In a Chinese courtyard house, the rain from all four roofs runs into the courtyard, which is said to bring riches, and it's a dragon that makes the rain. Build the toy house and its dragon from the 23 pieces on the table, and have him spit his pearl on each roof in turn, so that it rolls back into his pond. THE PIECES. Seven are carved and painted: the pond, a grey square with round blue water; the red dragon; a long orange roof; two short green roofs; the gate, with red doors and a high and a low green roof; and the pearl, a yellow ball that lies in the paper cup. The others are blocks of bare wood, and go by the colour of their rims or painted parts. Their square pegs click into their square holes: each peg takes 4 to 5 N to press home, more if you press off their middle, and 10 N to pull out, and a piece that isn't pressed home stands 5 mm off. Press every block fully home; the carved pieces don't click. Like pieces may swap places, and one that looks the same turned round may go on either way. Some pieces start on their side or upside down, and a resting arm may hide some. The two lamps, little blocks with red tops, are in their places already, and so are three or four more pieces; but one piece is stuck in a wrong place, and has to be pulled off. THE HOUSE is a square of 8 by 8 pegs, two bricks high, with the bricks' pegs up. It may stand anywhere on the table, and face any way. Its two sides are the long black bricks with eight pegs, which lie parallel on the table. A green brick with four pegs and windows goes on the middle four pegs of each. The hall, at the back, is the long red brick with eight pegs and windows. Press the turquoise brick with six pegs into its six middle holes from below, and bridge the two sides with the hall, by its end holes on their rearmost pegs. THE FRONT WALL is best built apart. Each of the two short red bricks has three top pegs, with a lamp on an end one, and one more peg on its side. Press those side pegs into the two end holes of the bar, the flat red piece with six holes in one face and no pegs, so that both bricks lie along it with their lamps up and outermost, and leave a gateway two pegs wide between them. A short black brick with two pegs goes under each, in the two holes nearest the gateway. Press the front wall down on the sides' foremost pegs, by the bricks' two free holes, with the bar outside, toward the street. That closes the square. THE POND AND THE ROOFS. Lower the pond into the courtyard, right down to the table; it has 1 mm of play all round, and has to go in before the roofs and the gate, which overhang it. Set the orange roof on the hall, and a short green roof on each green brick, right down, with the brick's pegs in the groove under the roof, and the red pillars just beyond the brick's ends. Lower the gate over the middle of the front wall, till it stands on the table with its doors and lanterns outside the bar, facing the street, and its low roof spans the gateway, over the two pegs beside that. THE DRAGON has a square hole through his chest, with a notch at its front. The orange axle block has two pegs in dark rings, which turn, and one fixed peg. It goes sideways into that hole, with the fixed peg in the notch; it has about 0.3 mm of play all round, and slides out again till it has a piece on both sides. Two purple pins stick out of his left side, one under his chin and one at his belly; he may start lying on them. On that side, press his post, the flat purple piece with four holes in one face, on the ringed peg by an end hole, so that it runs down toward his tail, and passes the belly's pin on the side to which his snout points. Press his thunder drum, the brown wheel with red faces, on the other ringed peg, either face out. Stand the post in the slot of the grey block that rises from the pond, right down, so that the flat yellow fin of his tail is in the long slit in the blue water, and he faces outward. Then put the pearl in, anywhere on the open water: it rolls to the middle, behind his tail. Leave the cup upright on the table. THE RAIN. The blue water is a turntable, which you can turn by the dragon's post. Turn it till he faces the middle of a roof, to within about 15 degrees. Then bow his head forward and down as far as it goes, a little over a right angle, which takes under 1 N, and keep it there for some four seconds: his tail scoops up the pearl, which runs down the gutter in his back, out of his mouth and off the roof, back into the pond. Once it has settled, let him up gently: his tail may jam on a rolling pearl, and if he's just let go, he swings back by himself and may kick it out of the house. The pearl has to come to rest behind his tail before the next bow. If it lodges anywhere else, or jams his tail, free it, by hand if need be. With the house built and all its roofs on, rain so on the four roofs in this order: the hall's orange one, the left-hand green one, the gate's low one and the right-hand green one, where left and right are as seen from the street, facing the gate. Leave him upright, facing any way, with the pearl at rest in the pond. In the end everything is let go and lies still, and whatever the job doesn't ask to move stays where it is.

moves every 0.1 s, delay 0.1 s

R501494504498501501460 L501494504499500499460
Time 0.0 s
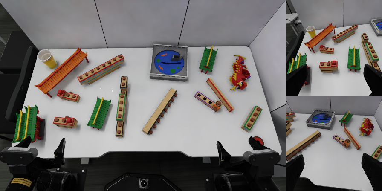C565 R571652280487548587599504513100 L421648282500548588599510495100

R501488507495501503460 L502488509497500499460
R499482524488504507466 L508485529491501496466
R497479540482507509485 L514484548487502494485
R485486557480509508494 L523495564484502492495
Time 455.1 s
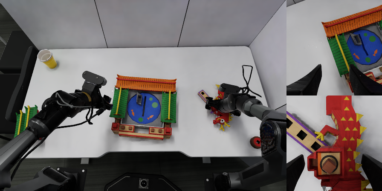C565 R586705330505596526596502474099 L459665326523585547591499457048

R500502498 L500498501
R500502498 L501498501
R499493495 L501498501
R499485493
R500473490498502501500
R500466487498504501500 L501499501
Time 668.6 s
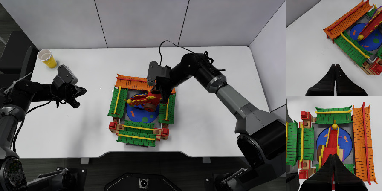C565 R507660329451587502514506599000 L439665333550576541563500422000

R502504498497499500500
R502504499497499500500
R502504498497499500500
R502504498497499500500
R501504498497499500500
R501504498497499500500
R501504498497499500500
R501504498497499500500
R501504498497499500500
R501504499
R502504500
R502503500
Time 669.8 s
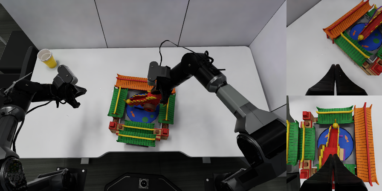C565 R507660328450587500514508599000 L439665333550576541563500422000

R501503500
R501503500
R501503500
R501503500
R501503500
R501503500
R501503500
R507505499
R512507498
R518512497
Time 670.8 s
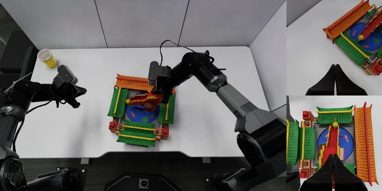C565 R509660329450586499513509599000 L439665333550576541563500422000

R521515496
R520518495
R518519496
R512517498
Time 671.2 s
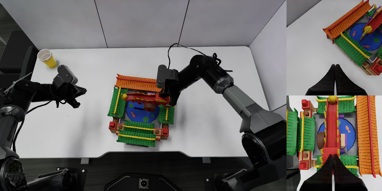C565 R517667327452588496513512598000 L439665333550576541563500422000

R506513500502501503500
R500504500503501503500
R498503500502501502500
R497503500
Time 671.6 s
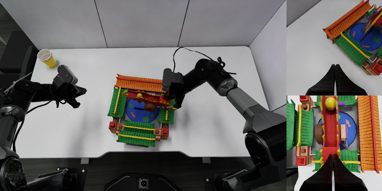C565 R519669327451587497513511599000 L439665333550576541563500422000

R497503500
R497503500
R497503500
R497503500
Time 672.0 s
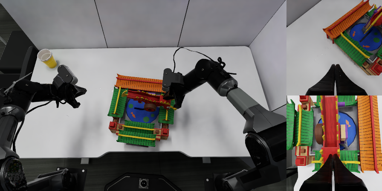C565 R519669327450587497513510599000 L439665333550576541563500422000

R497503500
R497503500
R497503500
R497503500
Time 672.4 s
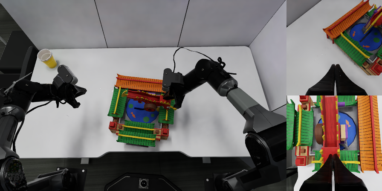C565 R519669327450587497513510599000 L439665333550576541563500422000

R497503500
R497503500
R497503500
R497503500
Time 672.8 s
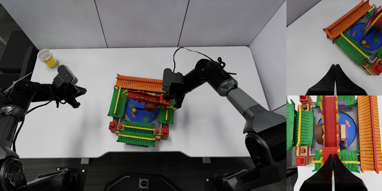C565 R519669327450587497513510599000 L439665333550576541563500422000

R497503500
R497503500
R497503500
R497503500
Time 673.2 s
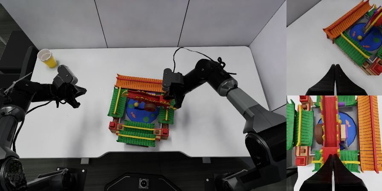C565 R519669327450587497513510599000 L439665333550576541563500422000

R497503500
R497503500
R497503500
R497503500
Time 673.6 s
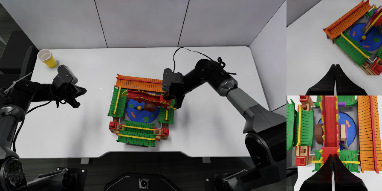C565 R519669327450587497513510599000 L439665333550576541563500422000

R497503500
R497503500
R497503500
R497503500
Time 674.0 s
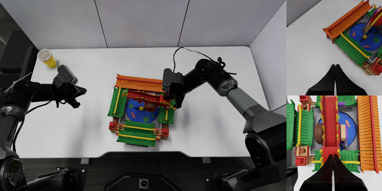C565 R519669327450587497513510599000 L439665333550576541563500422000

R497503500
R497503500
R497503500
R497503500
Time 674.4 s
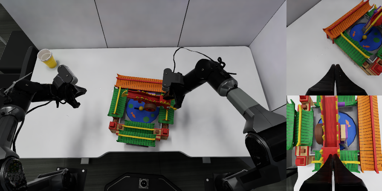C565 R519669327450587497513510599000 L439665333550576541563500422000

R497503500
R497503500
R497503500
R497503500
R497503500
R497503500
R497503500
R497503500
R497503500
R497503500
R497503500
R497503500
R497503500
R497503500
R497503500
R497503500
R497503500
R497503500
R497503500
R497503500
R494498498
R492493497501499501500
R485487498
R479481498
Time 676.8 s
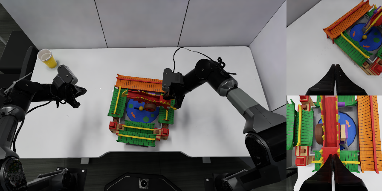C565 R519668327450587498512510599000 L439665333550576541563500422000

R474478500
R472480500501500500500
R471485500
R470489501
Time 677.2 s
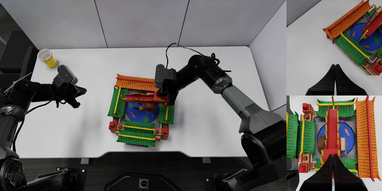C565 R509662328450587498512509599000 L439665333550576541563500422000

R473492501500501499500
R476495500
R481495500
R483493500500500499500
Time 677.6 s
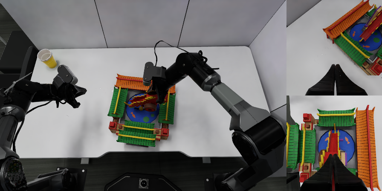C565 R502661329451587498512509599000 L439665333550576541563500422000

R483492500
R482492500
R482493500
R482494500
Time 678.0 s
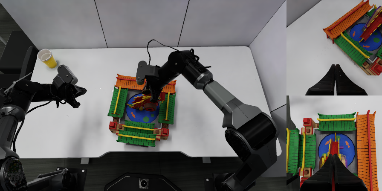C565 R497661330452588497512509599000 L439665333550576541563500422000

R482494500
R482495500501501499500
R485493499501501500500
R488492499502500501500
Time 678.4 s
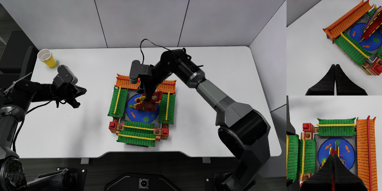C565 R493661330453588498512509599000 L439665333550576541563500422000

R497485498504500503500
R503479498506500505500
R508473497507500507500
R509469498508500508500
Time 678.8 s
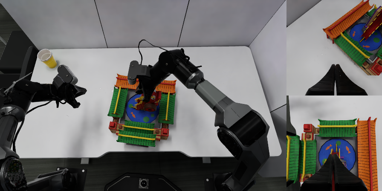C565 R493659329452588498511508599000 L439665333550576541563500422000

R507469501508501509500
R506471502508501509500
R502478501506501507500
R499483501505501505500
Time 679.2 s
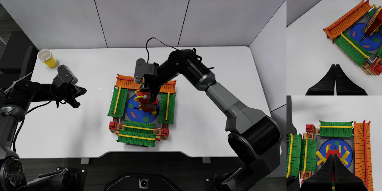C565 R497654329447585502510504599000 L439665333550576541563500422000

R497486501504501504500
R497487501504501504500
R497487501504501504500
R497487501503501504500
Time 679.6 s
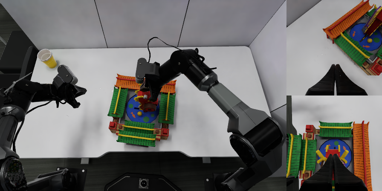C565 R497654329447585503510503599000 L439665333550576541563500422000

R497487501503501504500
R497487501503501503500
R497487501503501503500
R497487500503501503500
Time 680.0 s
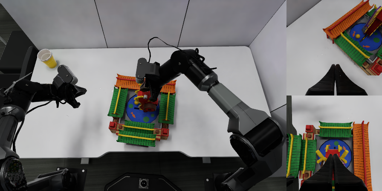C565 R497654329447585503510504599000 L439665333550576541563500422000

R496487500503501503500
R497487500503501503500
R497487501503501503500
R497487501503501503500
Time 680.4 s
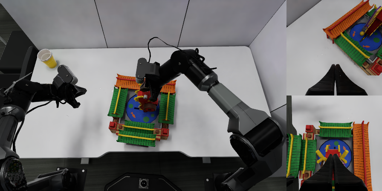C565 R497654329447585503510504599000 L439665333550576541563500422000

R496487500503501503500
R497487500503501503500
R497487500503501503500
R497487501503501503500
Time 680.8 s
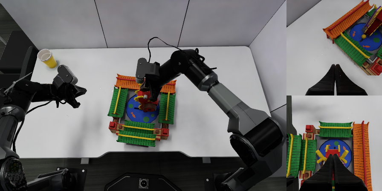C565 R497654329447585503510504599000 L439665333550576541563500422000

R496487500503501503500
R496487500503501503500
R497487500503501503500
R497487501503501503500
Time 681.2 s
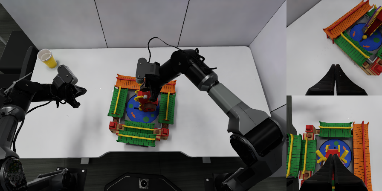C565 R497654329447585503510504599000 L439665333550576541563500422000

R497487501503501503500
R497487500503501503500
R497487500503501503500
R504485504503505504500
R511483508503508504500
R533486517503517504500
R551491524504525504500
R567498525504531504500
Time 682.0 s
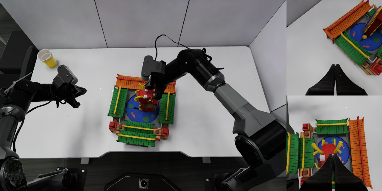C565 R506653332447584509523504597000 L439665333550576541563500422000

R575503523504534504500
R578507516504534503500
R579509511505535503500
R577510502506534502500
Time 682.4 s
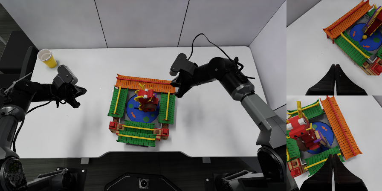C565 R533659336454584528557504582000 L439665333550576541563500422000

R575510497506534502500
R565507493506530501500
R556505491506526501500
R538498493506519500500
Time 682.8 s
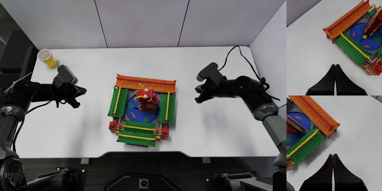C565 R555665332466584543581503559000 L439665333550576541563500422000

R526493496505513500500
R513489500505508500500
R507489503505504500500
R503491503505503500500
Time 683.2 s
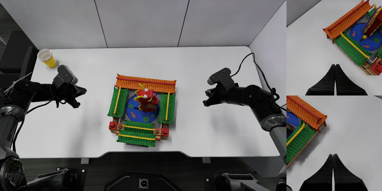C565 R561665330470583547586502550000 L439665333550576541563500422000

R502491503505502500500
R501491503504502500500
R501491504505502500500
R501491504505502500500
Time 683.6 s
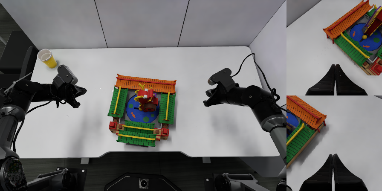C565 R561665330471583547586502550000 L439665333550576541563500422000

R501490504505502500500
R501490503504501500500
R501491503504501500500
R501491503504501500500
R500490503504502501500
R500490503504502501500
R500491503504501500500
R500491503504501500500
R500490503504501500500
R500490503504501501500
R500490503504501501500
R500491503504501500500
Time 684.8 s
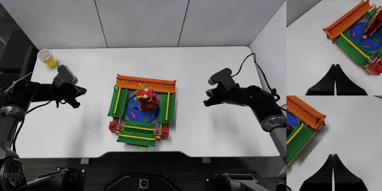C565 R562665330471583547587502550000 L439665333550576541563500422000

R499491503504501500500
R499490503504501501500
R500491503504501500500
R499491503504501500500
R499490503504501501500
R499491503504501501500
R499491503504501500540 L500500500500500500540
R499490503504501500540 L500500500500500500540
R499491503504501500540 L500500500500500500540
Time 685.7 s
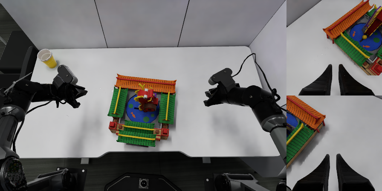C565 R562665330471583547587502550030 L439665333550576541563500422030

R500491503504501500540 L500500500500500500539
R500490503504501500526 L500500500500500500525
R500490503504501500511 L500500500500500500510
R499491503504501500500
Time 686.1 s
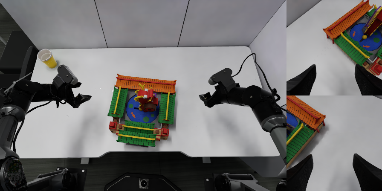C565 R562665330471583547587502550069 L439665333550576541563500422069

R499491503504501500500
R500490503504501500500
R500491503504501500500
R500491503504501500500
R499490503504501500500
R499490503504501500500
R499490503504501500500
R500490503504501500500
R500490503504501500500
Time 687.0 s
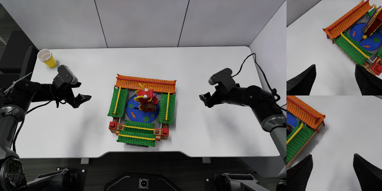C565 R562665330471583548587502549070 L439665333550576541563500422069

R500491503504501500500
R500492503504501500500
R500492503504501500500
R500493503504501500500
R500493503503501500500
R500494503503501500500
R500494503503501500500
R500493503503501500500
R500494503503501500500
R500494503503501500500
R500494503503500500500
R500494503503500500500
R499494503503501500500
R499493503503500500500
R499493503503501501500
R500494503503501500500
R499493503503501500500
R499494503503500500500
R500494503503500500500
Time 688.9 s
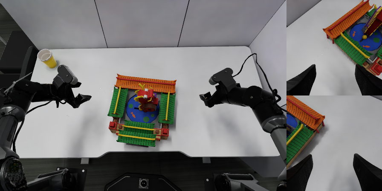C565 R562665330471583548587502549070 L439665333550576541563500422069

R500493503503500500500
R499493503503500500500
R499493503503500500500
R499494503503500501500
R499493503503500501500
R498493503503500500500
R499494503503501500500
R499494503503501500500
R500494503503501500500
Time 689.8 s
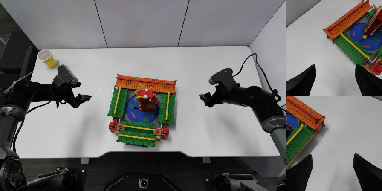C565 R562664330471583548587502549070 L439665333550576541563500422069

R500494503503501500500
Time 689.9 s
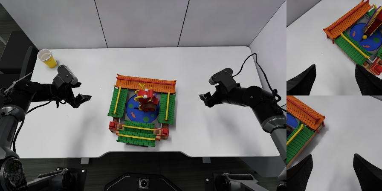C565 R562664330471583548587502549070 L439665333550576541563500422069

done
